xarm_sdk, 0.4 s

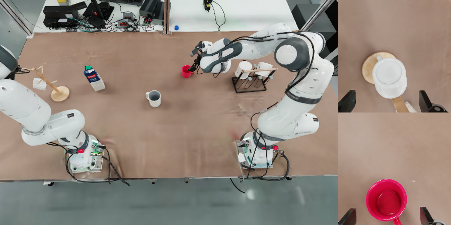R 536 -160 113, 28 43 -86, 85 -53 1, 85. L 361 876 211, 29 -36 -88, 93 -11 36, 85. Camera -280 28 1127, 41 -2 -91, -2 -100 1
right.set_servo_cartesian([535.9, -160.3, 113.4, 179.4, -30.9, 58.5])
right.set_gripper_position(849)
left.set_servo_cartesian([361.4, 876.2, 210.9, 158.1, 17.5, 76.1])
left.set_gripper_position(845)

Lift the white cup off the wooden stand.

right.set_servo_cartesian([529.0, -178.1, 113.3, 178.6, -29.7, 58.7])
right.set_gripper_position(850)
left.set_servo_cartesian([356.8, 879.2, 207.1, 157.6, 17.6, 77.0])
left.set_gripper_position(850)
